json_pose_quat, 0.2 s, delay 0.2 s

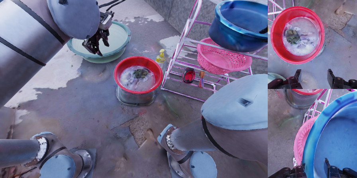R 478 -581 659, 26 -3 -97, 96 -12 26, 40. L 485 126 588, 17 -8 -98, -87 46 -19, 57. Camera 76 -8 907, 51 -2 -86, -2 -100 1
{"right": {"position": [0.478, -0.581, 0.659], "rotation": [0.098, 0.745, 0.654, 0.086], "gripper": 0.040}, "left": {"position": [0.485, 0.126, 0.588], "rotation": [0.053, -0.515, 0.852, -0.080], "gripper": 0.057}}

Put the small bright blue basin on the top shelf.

{"right": {"position": [0.443, -0.572, 0.716], "rotation": [0.097, 0.745, 0.654, 0.086]}}
